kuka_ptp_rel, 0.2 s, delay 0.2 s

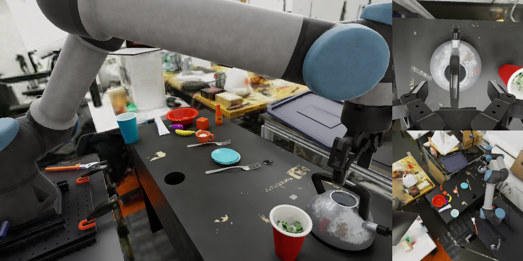R joints -226 -44 60 -106 -90 44, 644 -465 166, 0 0 -100, -100 -1 0, 85. Camera 206 -642 462, 42 80 -43, 87 -49 -9

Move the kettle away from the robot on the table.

GRIP(85.0)
